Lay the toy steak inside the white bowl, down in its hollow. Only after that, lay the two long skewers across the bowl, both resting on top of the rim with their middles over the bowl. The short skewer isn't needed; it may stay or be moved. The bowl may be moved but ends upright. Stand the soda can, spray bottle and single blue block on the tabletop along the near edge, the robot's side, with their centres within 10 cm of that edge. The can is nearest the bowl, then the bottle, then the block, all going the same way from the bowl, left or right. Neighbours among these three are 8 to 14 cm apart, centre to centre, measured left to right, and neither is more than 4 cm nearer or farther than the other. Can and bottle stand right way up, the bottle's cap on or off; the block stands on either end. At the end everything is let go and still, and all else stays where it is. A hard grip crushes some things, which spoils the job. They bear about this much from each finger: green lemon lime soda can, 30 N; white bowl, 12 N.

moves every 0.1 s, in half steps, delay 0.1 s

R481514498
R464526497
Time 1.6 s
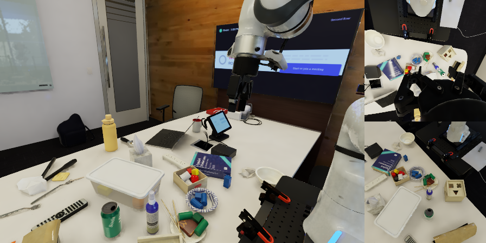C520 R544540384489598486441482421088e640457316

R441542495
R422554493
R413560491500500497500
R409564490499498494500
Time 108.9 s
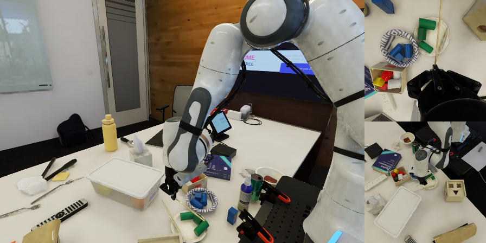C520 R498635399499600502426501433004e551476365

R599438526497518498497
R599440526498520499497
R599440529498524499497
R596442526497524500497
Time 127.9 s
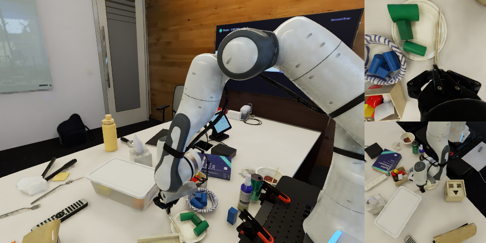C520 R490656397500600500413500450003e539495365

R504486498500492500497
R506476499
R506466499
R506448499
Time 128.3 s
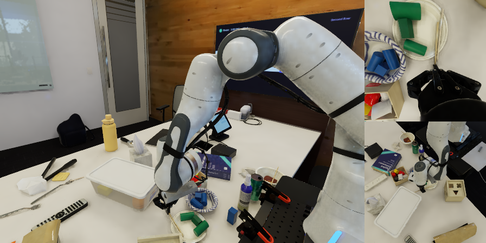C520 R489655397499600500415499447003e539494365

R507432501
R512438497
R518450496
R522464494499500494497
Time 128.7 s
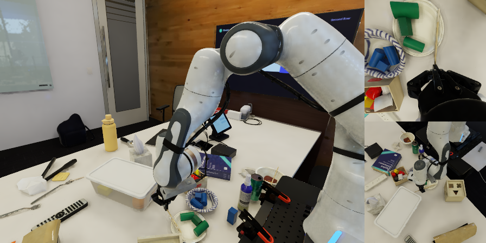C520 R487650398497600500415498447003e540492365

R525474494498500493497
R524478496498500493497
R524478496499500494497
R517478498
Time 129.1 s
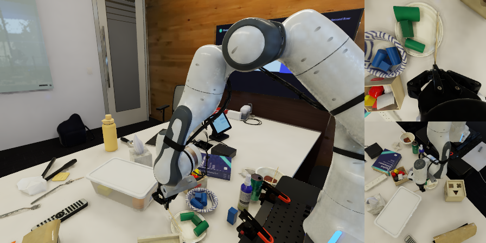C520 R489649397498600500415498448003e541489364

R511482499
R507490498
R501496498
hold
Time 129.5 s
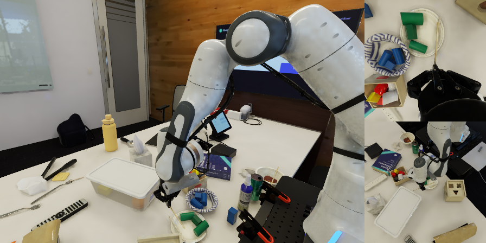C520 R490646397500600500415500447003e542487364

R497506500
R497506500
R498506503
R498506503
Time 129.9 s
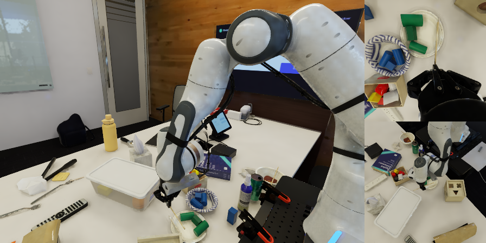C520 R490646397500600500415500447003e542487363

R498506503
R498506503
R496506502
R496506502
R496506502
R496506502
R496504502
R495502504
R493502502
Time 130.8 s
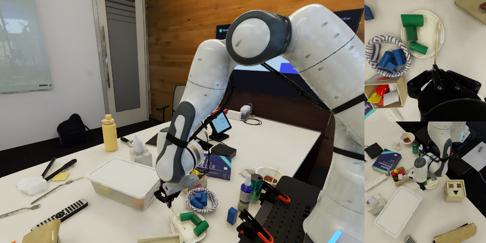C520 R491647397500600500415500447003e542487363

R495502504
hold
hold
hold
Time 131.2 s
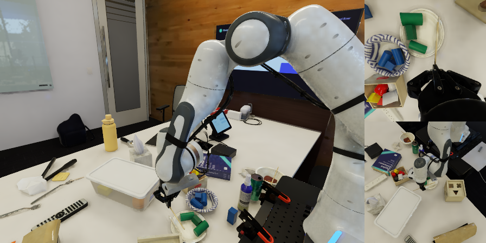C520 R490647397500600500415500447003e542487364

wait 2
R511480506
R523460510
R555438527
R586416539
R605412544496504499498
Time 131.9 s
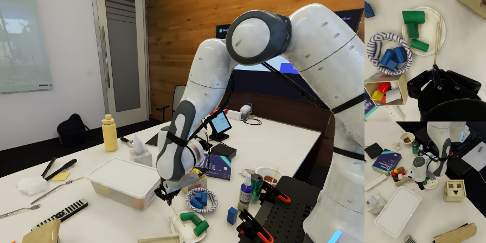C520 R493644401500600501414500449003e545485365

R611414540496508499498
R607424532496512499497
R603432524496514499497
R598440520496516499497
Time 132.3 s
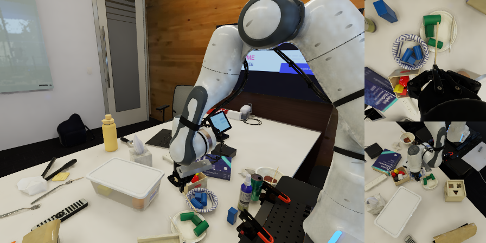C520 R507635410500600501411501455003e552476368

R598444520494520501497
R597446522494522501498
R596450524493526502498
R594452525493526502498
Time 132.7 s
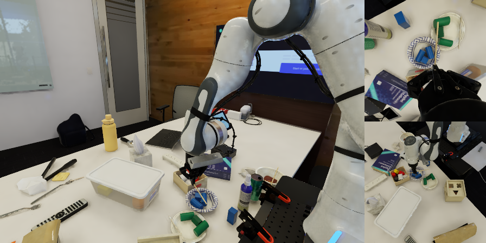C520 R519631417501600501406501466003e559471370

R594454525493528502498
R594456525493528502498
R593460524493530502498
R591462523492530504497
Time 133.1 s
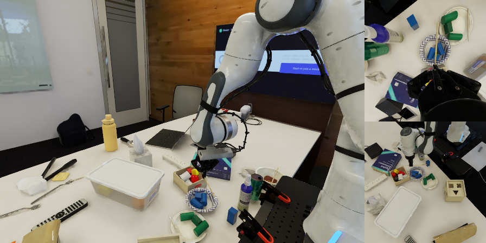C520 R532627424501600500402501481003e566468373

R590466521490530503498
R590468521490530503498
R590468521490532503498
R587470522492532504497
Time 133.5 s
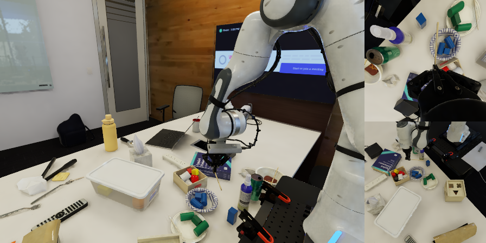C520 R546625431501600499400501497003e571466375

R585470521492532504498
R584472519492532504498
R584472519492534507497
R582474518492534507497
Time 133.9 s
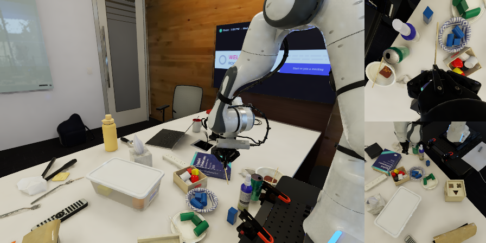C520 R559624438501600498401501514003e576465378

R581474520492534507498
R581474520492532507498
R577472522492532507498
R574474525492530507498
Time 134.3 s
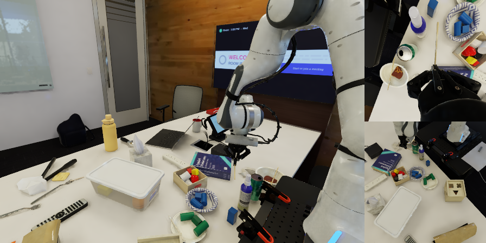C520 R573622443500600497405501531003e580464381

R572474528494530508497
R571476530494530508498
R571478530494530508498
R571482530494528508497
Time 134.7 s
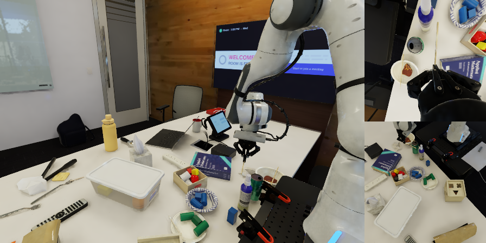C520 R587620449500600496410501544003e585464383

R572486531495526506498
R572490531495524506498
R574498532495520506498
R574504532495518506497
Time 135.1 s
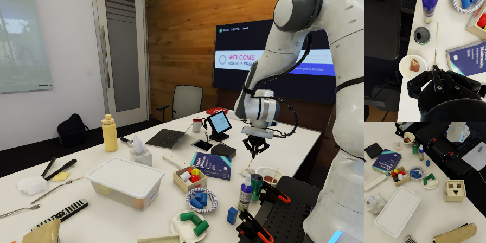C520 R600618454499600496417501555003e589464385

R577510532495510506497
R578516530495504506498
R576526526495502506498
R574536522497500508498
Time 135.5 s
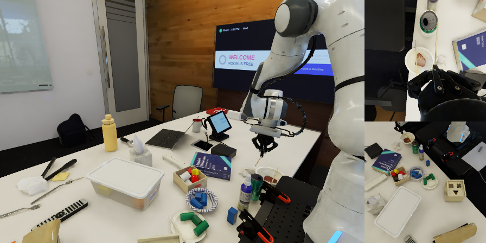C520 R613620459498600495420502559003e593467390

R565554515497498508498
R554568509497498508498
R526556505497498508498
R512560504499498507498
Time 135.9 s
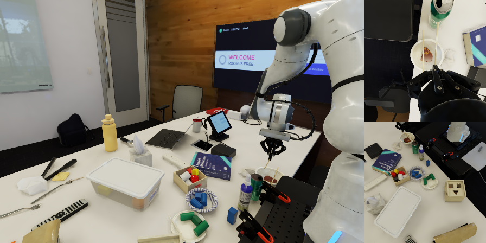C520 R625627460498600493420502560003e596472396

R499558504501498506498
R496556505504498505498
R495542506504498505498
R494538505504498505498
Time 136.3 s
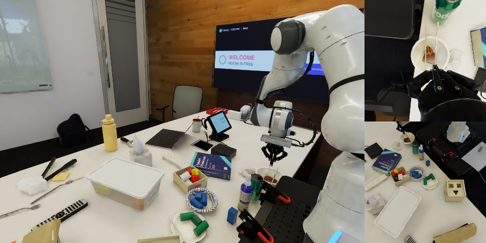C520 R626635459498600493420503560003e598478401

R492532507502498507498
R491528508502498507498
R491526508504498505498
R491524508504498505498
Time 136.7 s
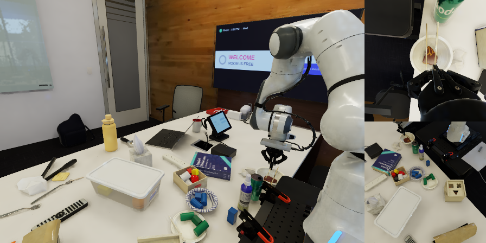C520 R627639459498600493420503560003e598481404

R489524507
R489522507
R491522505
R491516505
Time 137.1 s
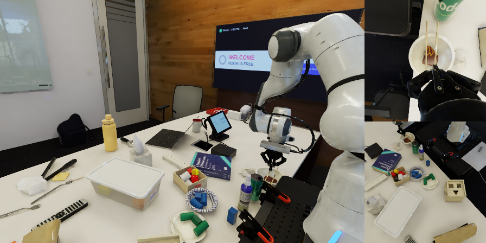C520 R626642459498600493419503559003e599483405

R491512505
R491506505
R489502507504500505498
R489502507504500505498
